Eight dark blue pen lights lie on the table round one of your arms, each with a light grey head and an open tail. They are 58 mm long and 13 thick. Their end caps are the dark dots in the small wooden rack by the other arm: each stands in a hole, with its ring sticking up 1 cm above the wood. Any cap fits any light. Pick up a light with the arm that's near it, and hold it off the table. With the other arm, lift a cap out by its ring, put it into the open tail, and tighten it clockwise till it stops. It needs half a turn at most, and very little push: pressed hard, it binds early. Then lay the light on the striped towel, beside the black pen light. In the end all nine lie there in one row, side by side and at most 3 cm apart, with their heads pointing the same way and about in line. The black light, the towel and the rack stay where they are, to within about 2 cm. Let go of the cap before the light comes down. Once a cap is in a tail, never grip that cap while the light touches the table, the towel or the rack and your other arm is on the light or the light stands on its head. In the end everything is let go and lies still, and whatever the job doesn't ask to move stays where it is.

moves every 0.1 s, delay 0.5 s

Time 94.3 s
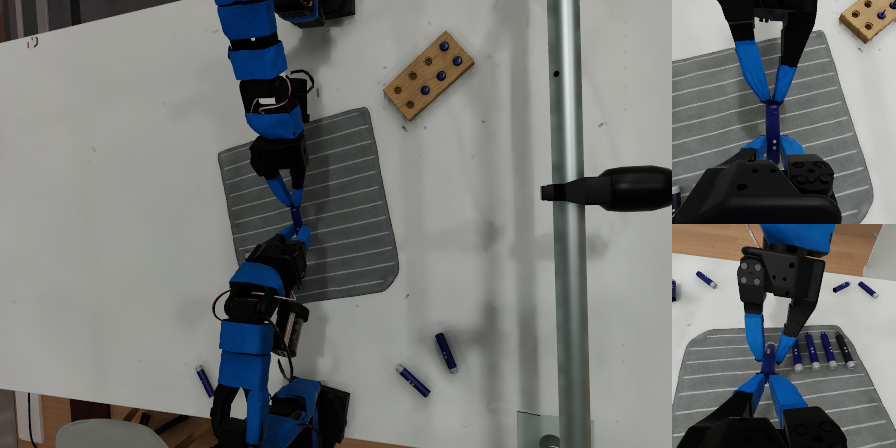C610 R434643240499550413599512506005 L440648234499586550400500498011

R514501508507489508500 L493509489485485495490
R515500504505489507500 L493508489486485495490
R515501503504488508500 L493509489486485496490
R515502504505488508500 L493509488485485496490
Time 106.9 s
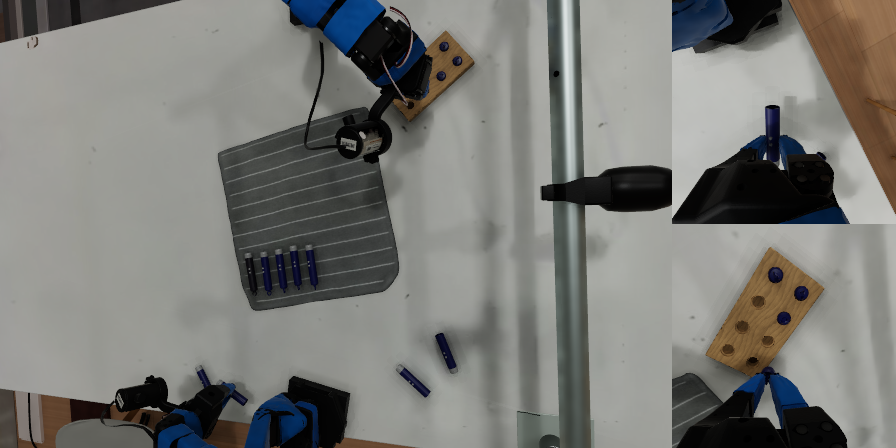C610 R478655278511599489404514523005 L402660162497600500552502585011

R491494490493500498497 L498497499499548501490
R491494490492500498497 L498497499499548502490
R490494490492499498497 L498497499499549502490
R490494490492499499497 L498497500499549502490
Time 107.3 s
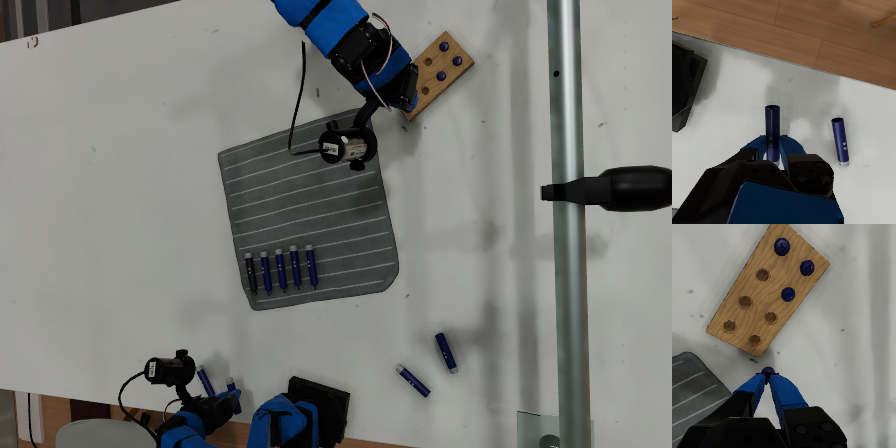C610 R476653274517597481404521519005 L402660162497600500597503523011

R490494490492500499497 L497498500499549502490
R490494490492500499497 L492498508499535504490
R489494491492500499497 L487498516500521505490
R489493491491500499497 L487497521500520506490
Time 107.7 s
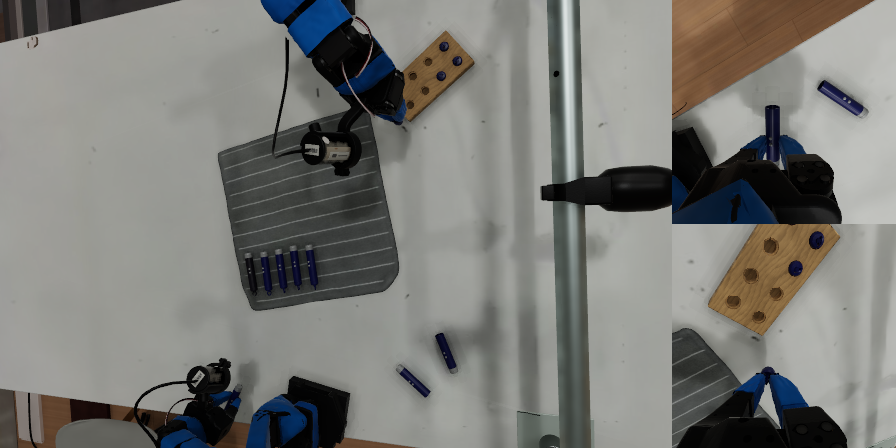C610 R473651270521594472404526515005 L402660162497600500586502450011

R490493492492500500497 L489495522500520506490
R490494492492499500497 L491495524501520506490
R489494492491500501497 L491495525501520506490
R488494492492500501497 L494495525501520505490
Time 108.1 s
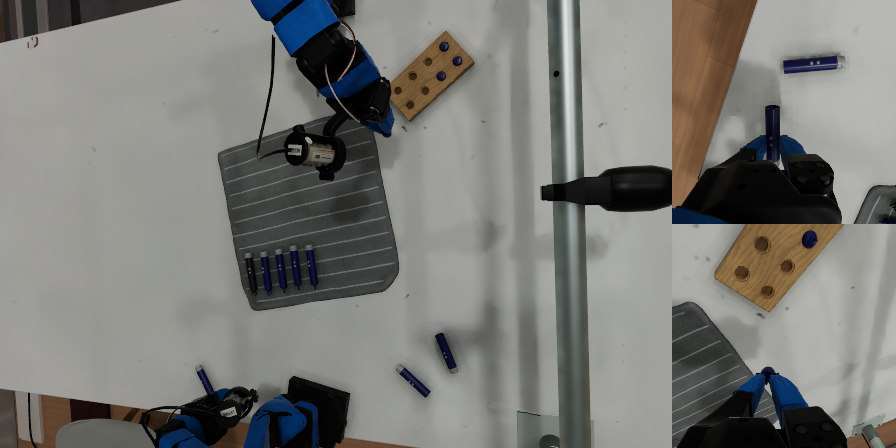C610 R469649266523590463405528510005 L402660164498600500543501410011

R489494492492500501497 L495495526501520506490
R489494493492501501497 L497496527502520506490
R489494494492500502497 L498495527502519506490
R488494493492500502497 L501495528502520505490
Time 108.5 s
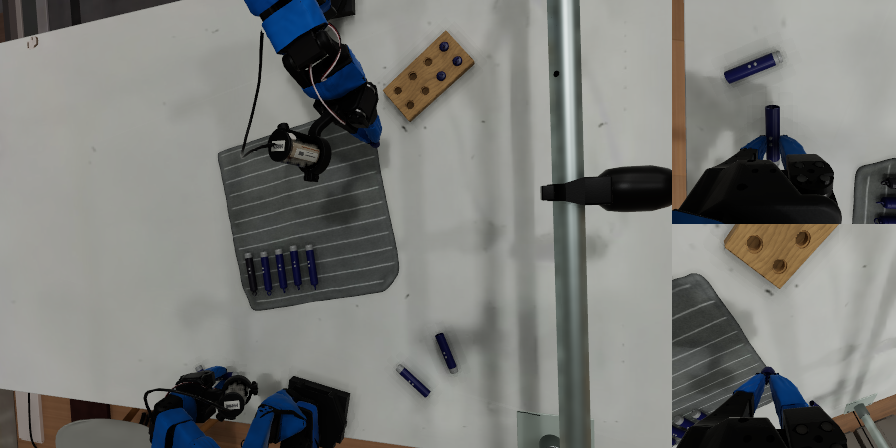C610 R466648263524585453405529505005 L399660173493600501516502401011

R488494493492501502497 L502495529503520505490
R488494494492501502497 L504494529503520505490
R488494495492501503497 L506494529503520505490
R488494495493501503497 L509495528504520505490
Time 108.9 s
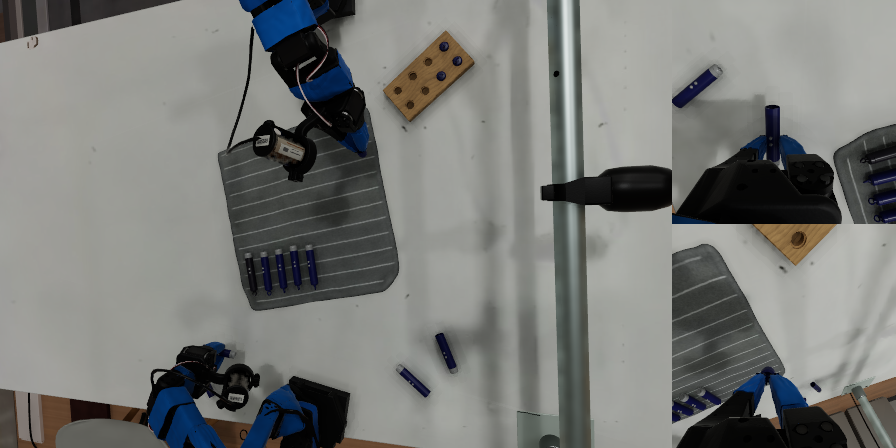C610 R462646260523580445404528501005 L398660183490599505488503401011

R488494494492501503497 L511495528504520505490
R488494495492501503497 L513494528504519504490
R488495496493501503497 L514494528504519504490
R488494495493501504497 L516494527504520504490
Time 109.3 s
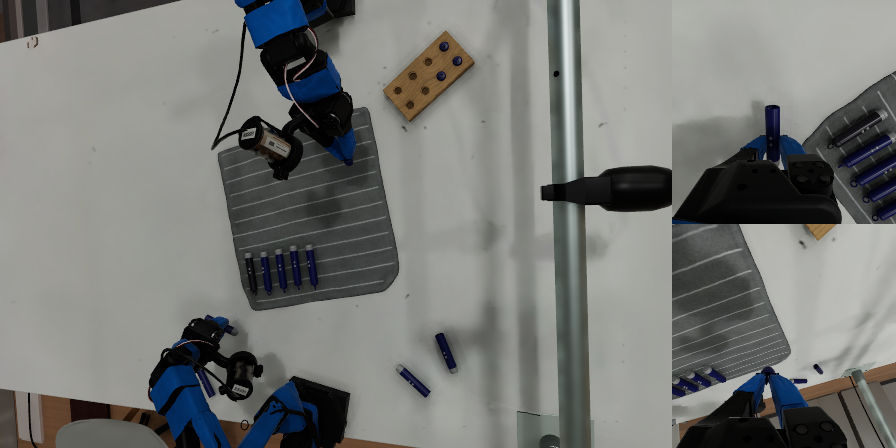C610 R458644257521575437403525498005 L401659194488599509460504408011

R488494495493501504497 L518495526504520504490
R487495496493502504497 L521494526505520504490
R488495497493501504497 L523494525505520504490
R488494497493502504497 L524494523505520503490
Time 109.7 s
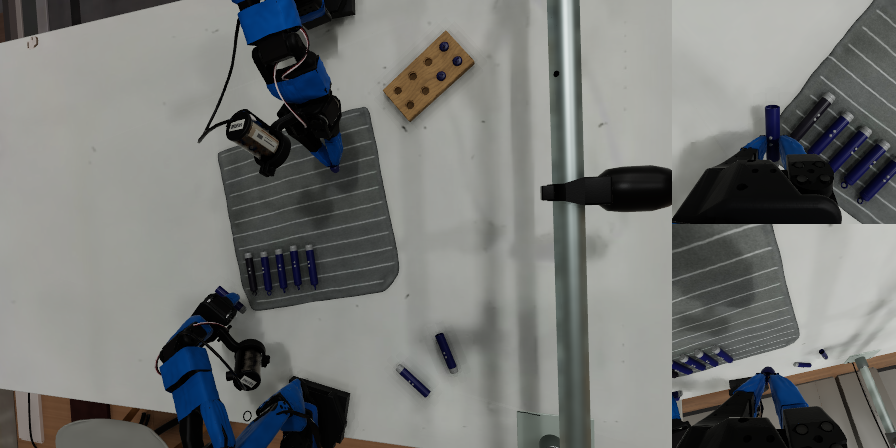C610 R454642255518569430402521496005 L406658205487598515436504423011

R488494497493502504497 L526494522505519503490
R488495497493502505497 L528494521506520503490
R488494497493502505497 L529494519506520503490
R487494497493502505497 L531494517505520502490
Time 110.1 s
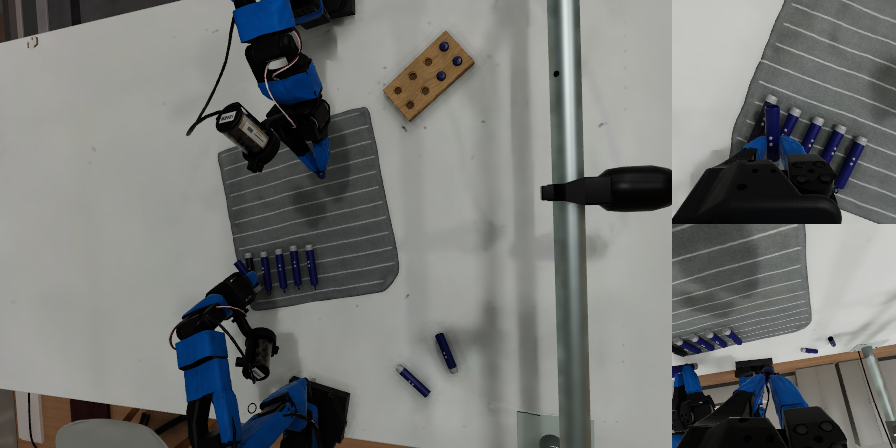C610 R450641253514563424401515495005 L415658215489597521417503445011

R488495497494502505497 L530494515505518502490
R492497498496501503497 L519494511505512501490
R494499495497501502497 L512488512508507501490
R494502493498501502497 L511484514511506501490
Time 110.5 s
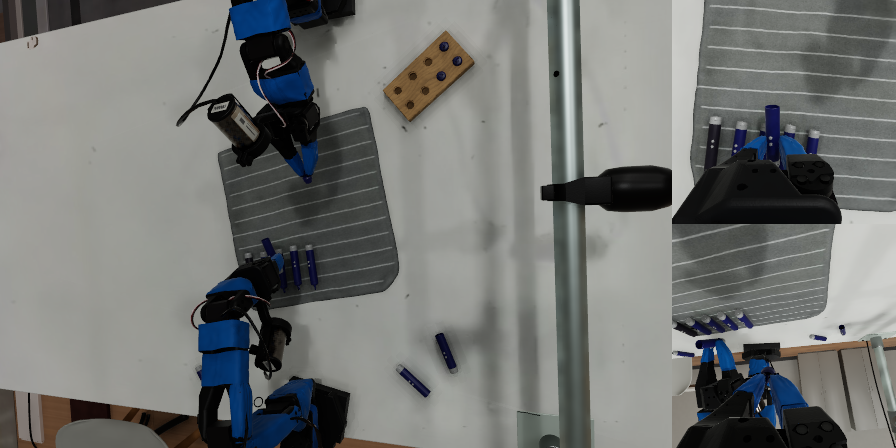C610 R446639251509557418401509495005 L426657222493596528404502471011

R494503492499501502497 L510483514511506501490
R495503494 L508484512510505501490
R496500495499501501497 L506486510509504500490
R497500495 L504487509508502500490
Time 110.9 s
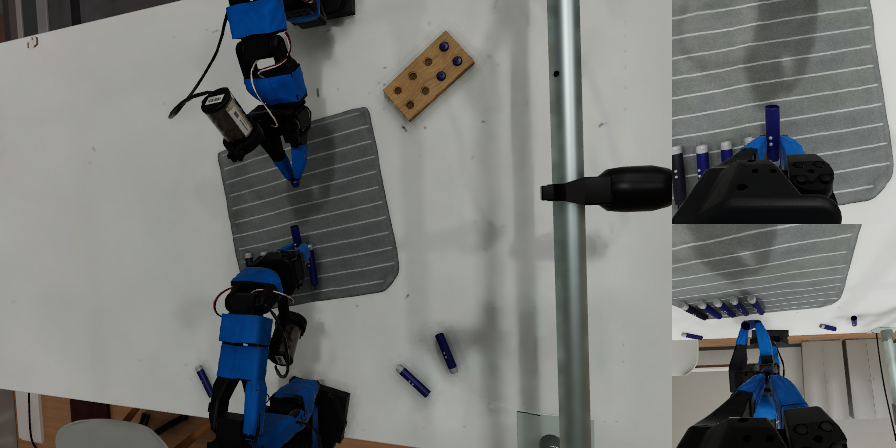C610 R443638250506551414400503495005 L436657227498595532400501491011

R497501495 L502486509508501500490
R497501496 L502485509508501500490
R497500496 L502485509508501500490
R497500495 L502485509508501500490
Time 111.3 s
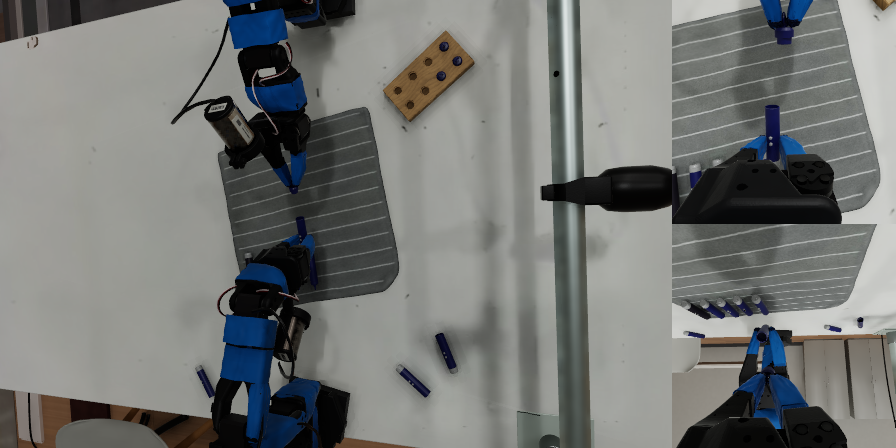C610 R442639248504551414400502496005 L439654230499592540400500497011

R498501496 L502487507507501500490
R498499498 L502489505506501500490
R498498499 L502491504505501500490
R497498499 L502492504504501500490
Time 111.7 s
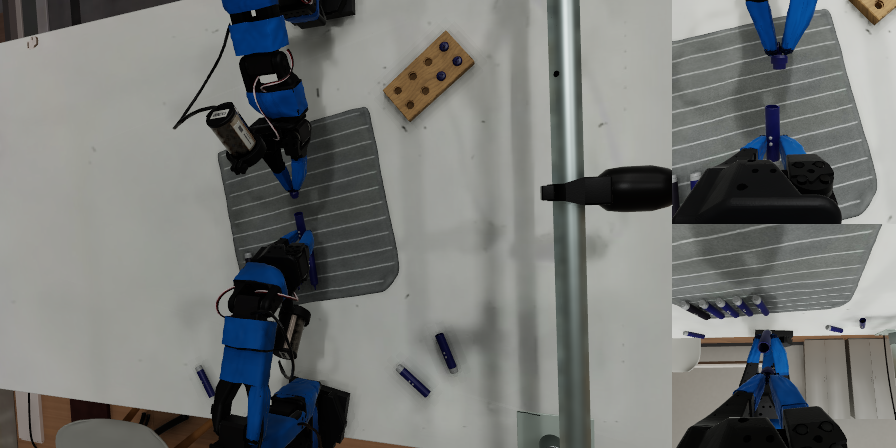C610 R442640247504550414400501496005 L439652232499590544400500498011

R497499499 L502493503503501500490
R498498499 L502493503503501500490
R498499499 L501494502
L500497501
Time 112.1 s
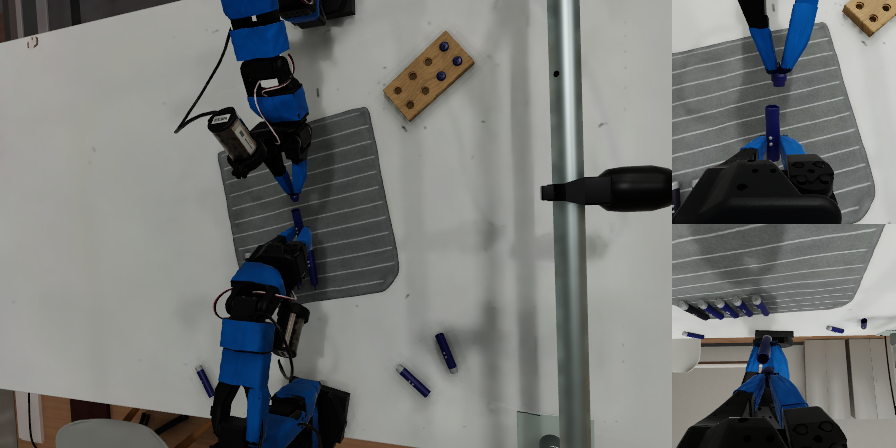C610 R442641245504550414400501496005 L439650233499588548400500498011

L500498501
hold
hold
hold
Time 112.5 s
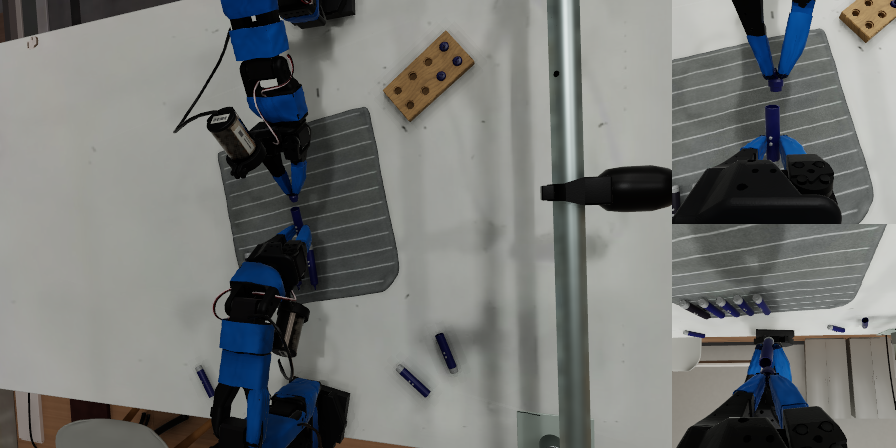C610 R441641245503550413400501497005 L440648234500586550400500498011

hold
R500502500503500500497
R500505499506500500497
R499504497503500500497
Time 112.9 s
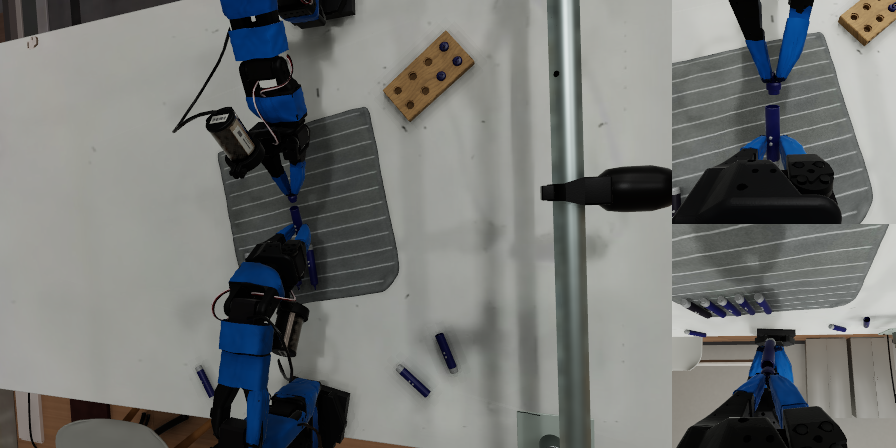C610 R441641245503550413400501497005 L440648234500586551400500498011

R499503497500500500497
R500502497
R500502497
R500502497
R500503497
R500503497
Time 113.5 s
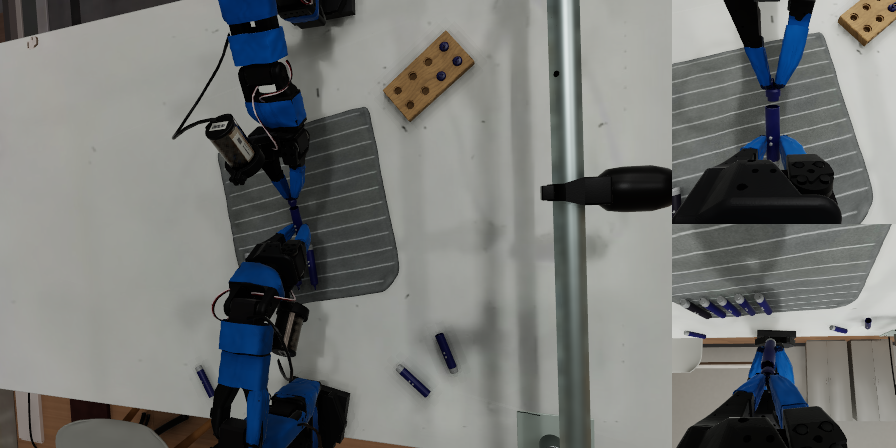C610 R441641244503552414400501497005 L440648235500586551400500499011

R500504497
R500502498
hold
R500500499500504493497 L500499501
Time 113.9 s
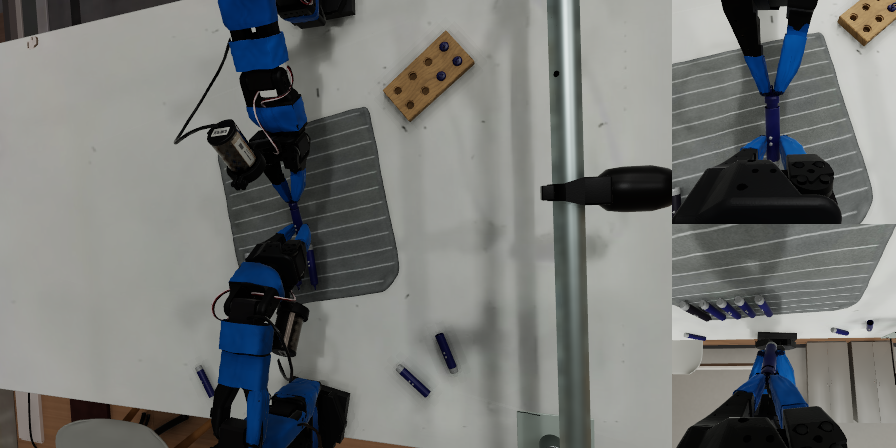C610 R441642243503552414400501497005 L440648234500586551400500499011

R501499498500508485497 L500499501
R500499498500510483497
R500499498500510483497
R500498498500510483497
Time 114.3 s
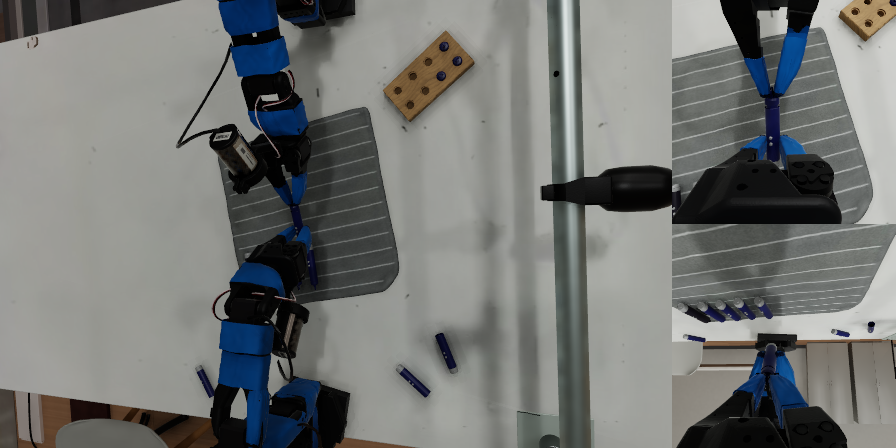C610 R441643242503552415400501497005 L440648234500587550400500499011

R500498499500510483497
R499498499500510483497
R499498498500510483497
R499499498501510483497
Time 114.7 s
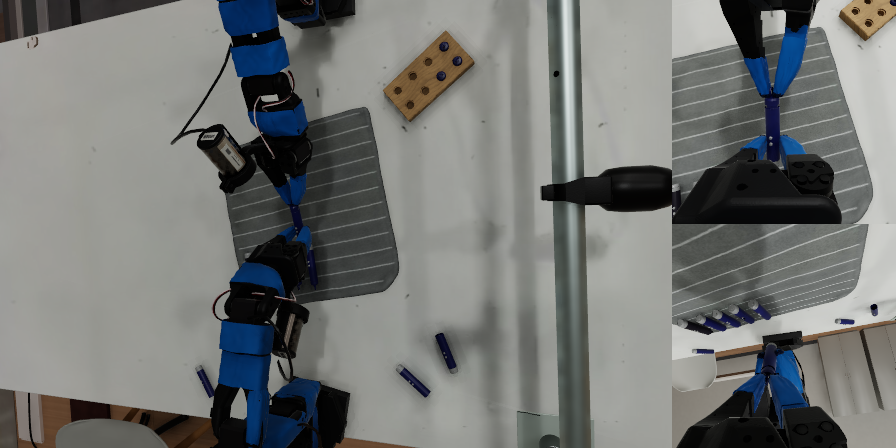C610 R441642241503552414402519509005 L440648234500587549400500499011

R499498498501510483497
R499498499500510483497
R498498499499510483497
R498499499500510483497
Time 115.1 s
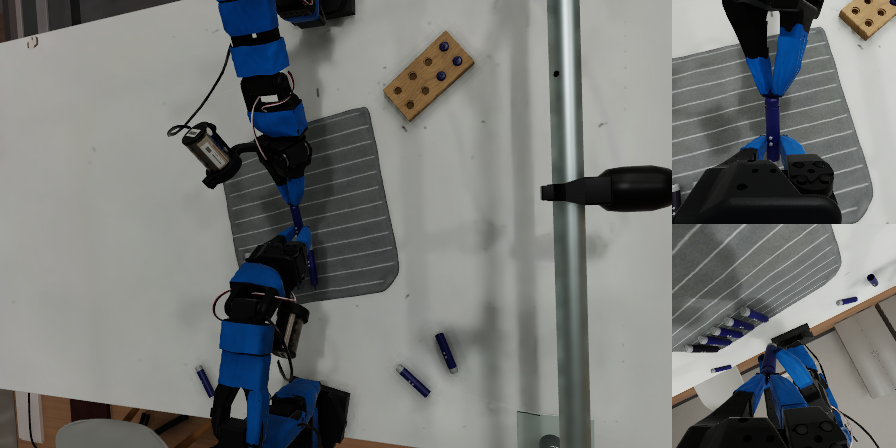C610 R440641241502551414411540521005 L440648234500587549400500499011

R498498499500511483497
R498498499500511483497
R498499499500510483497
R498499499500510483497
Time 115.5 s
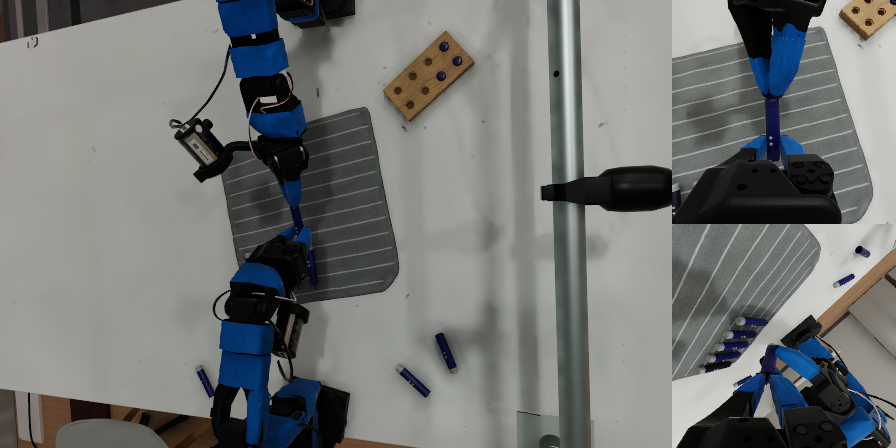C610 R440641240502552414430562536005 L440649234500587549400500499011

R498499499500510483497
R498499499500511483497
R498499499500511483497
R497499500500511483497
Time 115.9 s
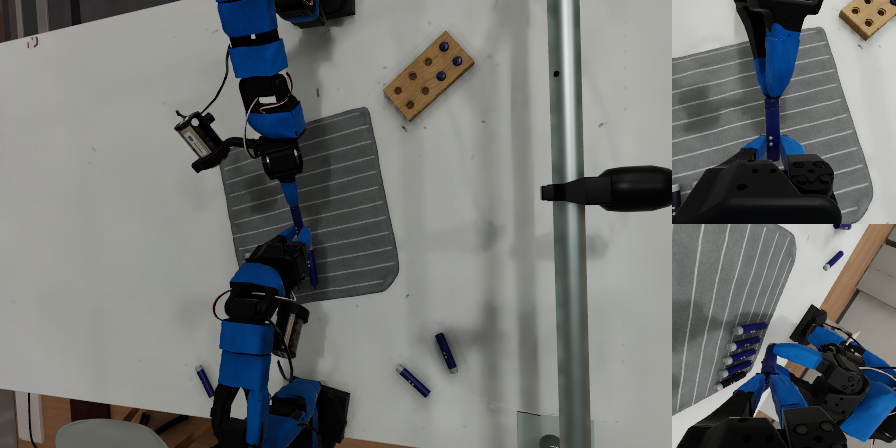C610 R439640240502551414454577545005 L440648234500587549400500499011

R498498500500510483497
R498498500499510483497
R497498499499511483497
R497499500499511483497
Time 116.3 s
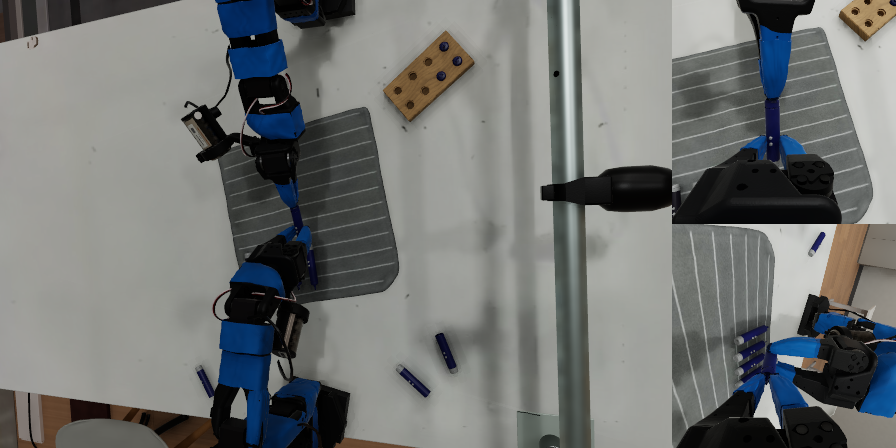C610 R438640240501551414479584550005 L440648234500587549400500499011

R497499500499511483497
R497500501500510483497
R498500501500510483497
R498500501500511483497
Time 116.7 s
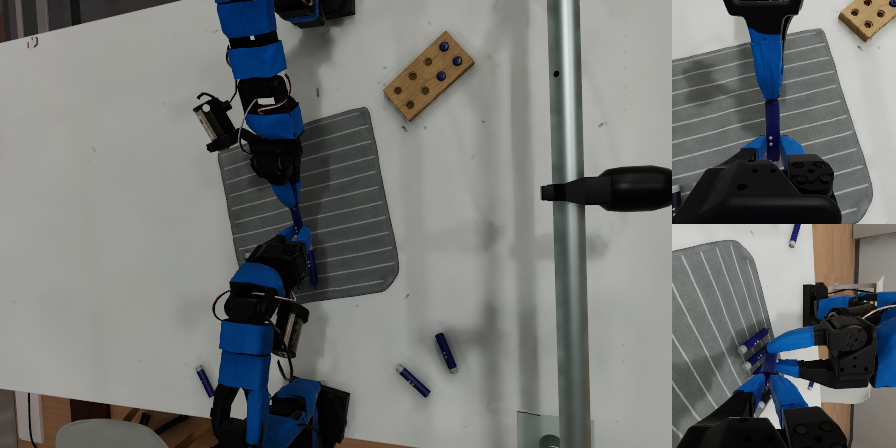C610 R437640239501551414512585551005 L440648234500587550400500499011

R497501501500511483497
R497501501499511483497
R498501501499511483497
R498501501500510483497
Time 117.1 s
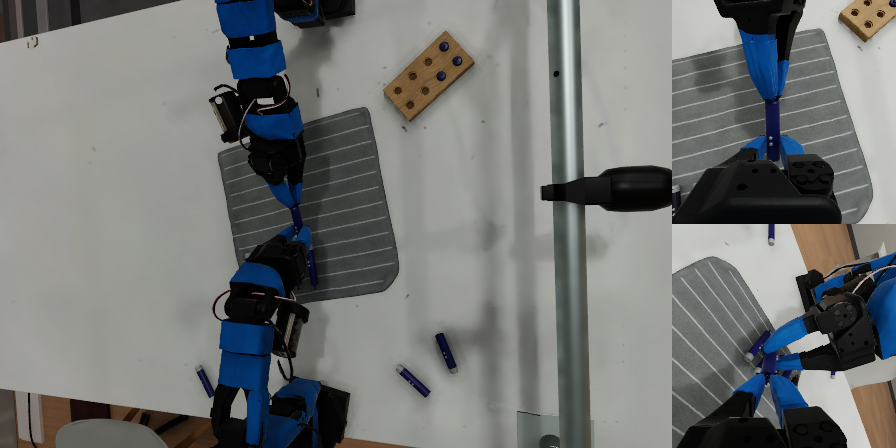C610 R436640239500551414540579547005 L440648234500587550400500499011

R498501502500510484497
R498502502499511483497
R498502502499511483497
R498501502499511483497
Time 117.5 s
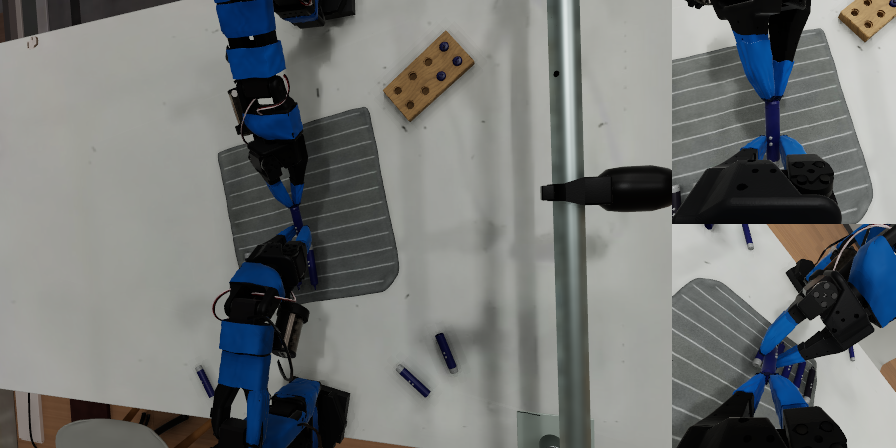C610 R435640240500552414565565539005 L440648234500587550400500499011

R498501501499511483497
R500500500500500500497
R500500500500500500497
R499500500500503496497
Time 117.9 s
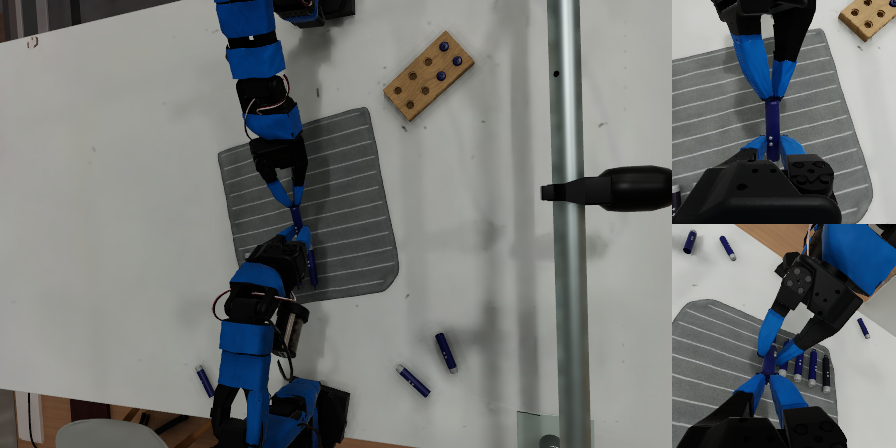C610 R434641240500552414584546528005 L440648234500587550400500499011

R499501500500502497497
R500501500
hold
R499501501500505492497
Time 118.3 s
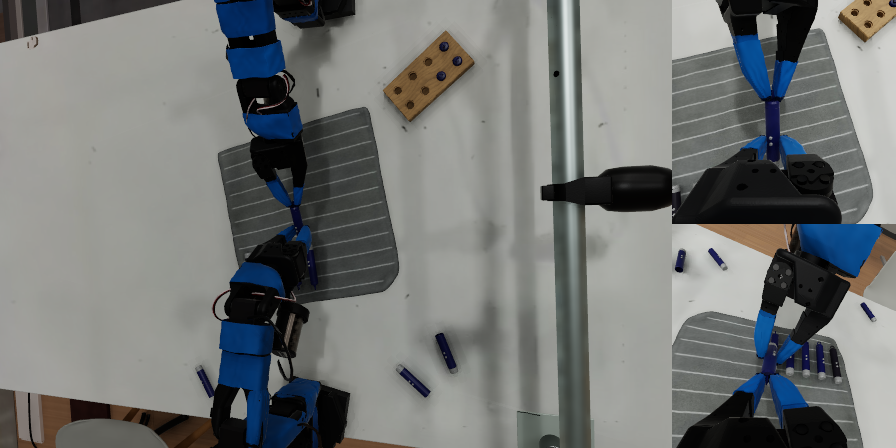C610 R434641240500552414591535521005 L440648234500587550400500499011

R499502501500509485497
R499502501499510484497
R499502502499510484497
R499503502499510483497
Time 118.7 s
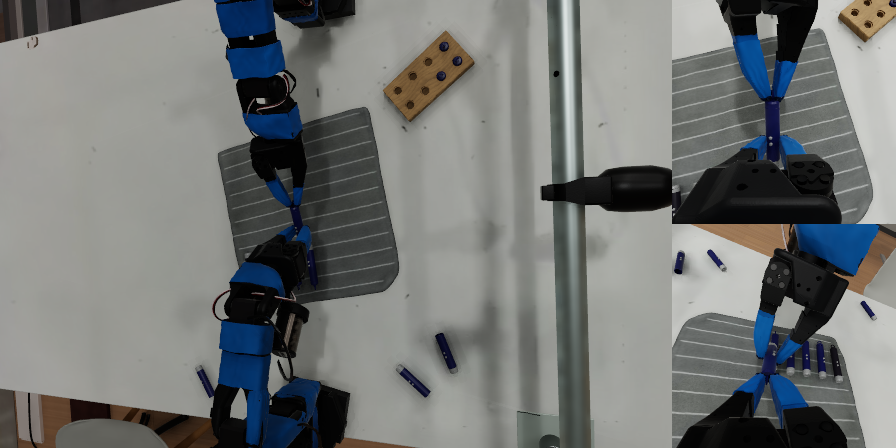C610 R434641240500552414592533520005 L440648234500587550400500499011

R499502502499510483497
R500502502500510484497
R500502501500510484497
R500501502500506491514
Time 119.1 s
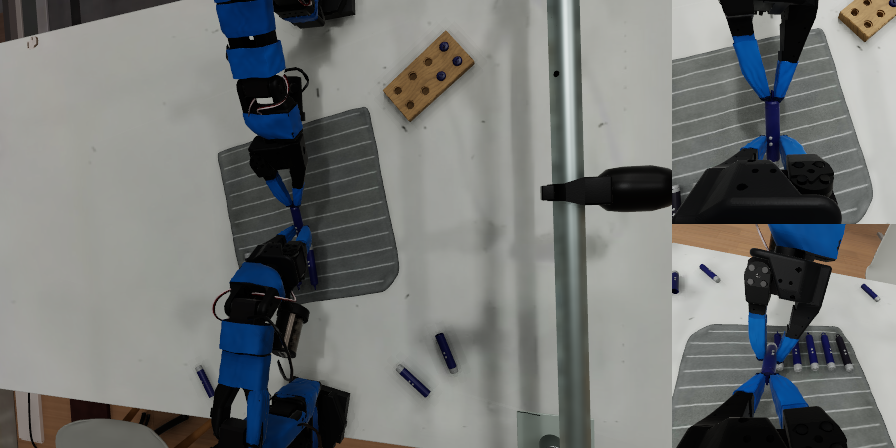C610 R434642241500552415599515508005 L440648234500587550400500499011

R499499503500502498511
R500493515504497505508 L497506490495495498490
R500489526508493511500 L494513479489489495490
R500492518506482527500 L495516479485487494490
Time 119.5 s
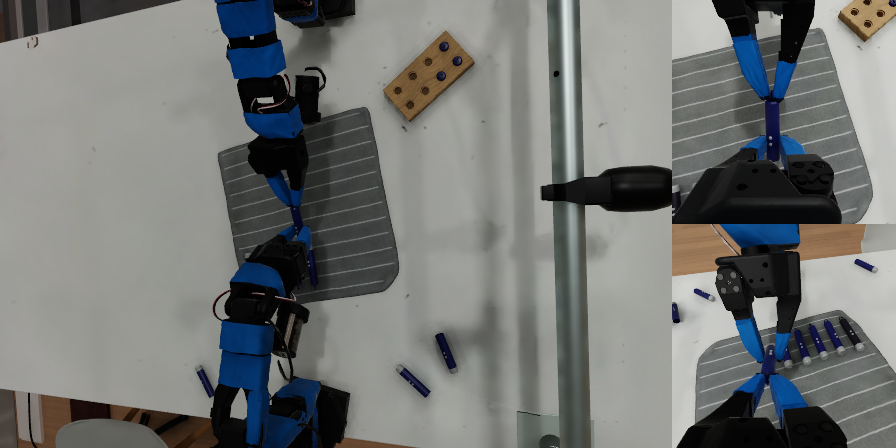C610 R434643241499552414599490494004 L440648234500587550400500499011

R500498506504473540500 L496514485484487495490
R500502503504471542500 L496510489485487495490
R500501502503472542500 L496508489486486496490
R510501503503478526500 L496507489486486496490
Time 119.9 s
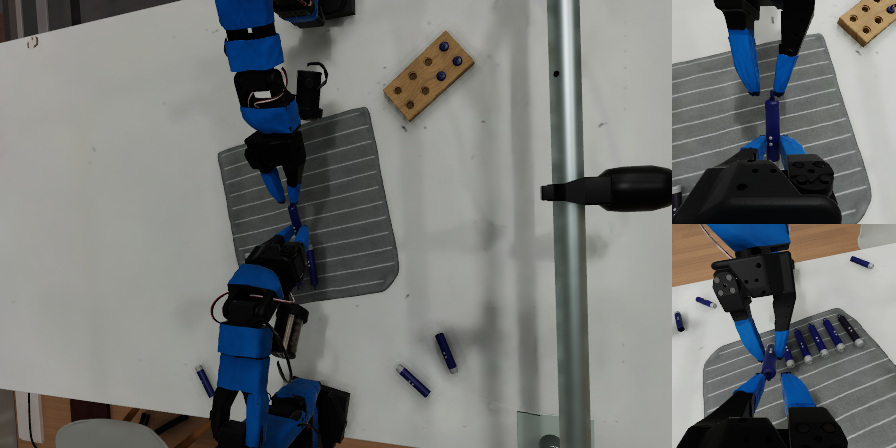C610 R434640244499553415599490493014 L440648233500586550400502496011

R520501504504485510500 L496507489486486497490
R523502505506485507500 L496508489486486497490
R523504506507485507500 L496508489486486498490
R521503507506486507500 L497506492490470495490
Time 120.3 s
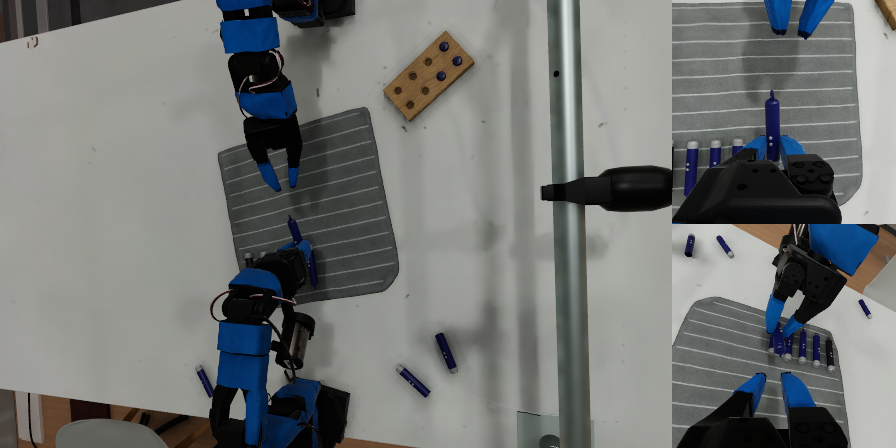C610 R434639246499556417583547530014 L439651228499594535403508477011

R521502508505486507500 L499504495495453493490
R520502508505486507500 L499504495496450493490
R520502508505486507500 L500505494496450493490
R519504509506486507500 L500504494497450493490
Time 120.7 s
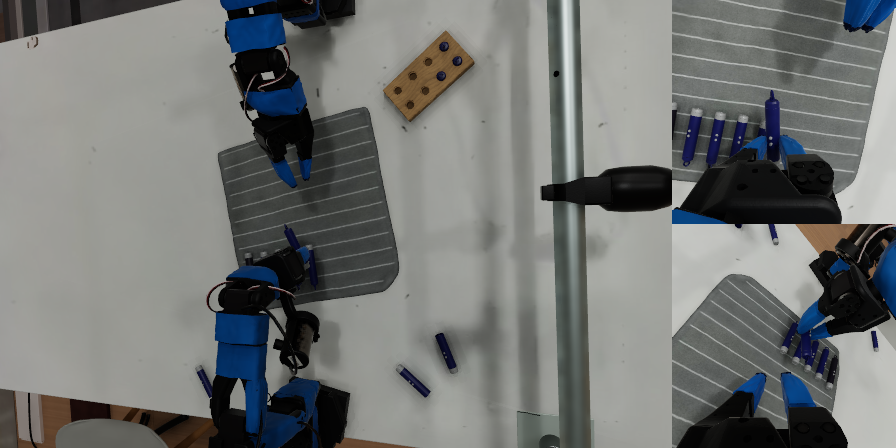C610 R439641248505561421563559550014 L438652225499598519410508458011

R518508510507485508500 L500504495497451493490
R518507511507485508500 L501504495496451493490
R517505512506485507500 L501504495497451493490
R516506512506485507500 L501505495497451493490
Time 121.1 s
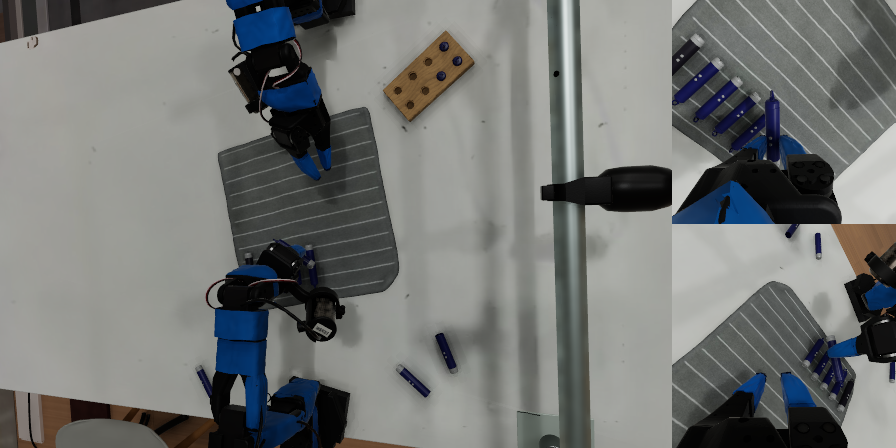C610 R446642251512567427548560564014 L437653225499599516449513415011

R515506513506485507500 L501505495496451493490
R515505514506485507500 L501504495496451493490
R515504514505485507500 L501504496497450493490
R514504513505485507500 L501504496497450493490
